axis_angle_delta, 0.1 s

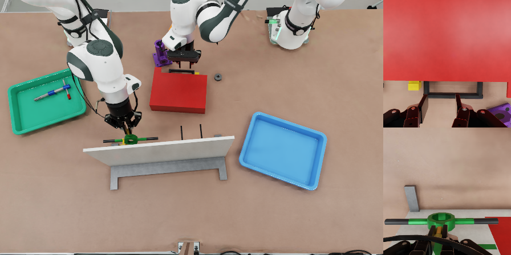R 555 -218 173, 36 1 -93, -9 100 -2, 15. L 213 -6 93, 8 -2 -100, -6 -100 2, 44. Camera 850 35 1043, -33 -1 -94, 0 100 -1

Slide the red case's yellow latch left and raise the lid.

right position: 0.6 0.6 1.3; rotation: 0.86 -0.51 0.04 1.5; gripper: 0.0
left position: 0.5 -1.4 -0.7; rotation: 0.39 -0.92 0.00 2.3; gripper: 4.4
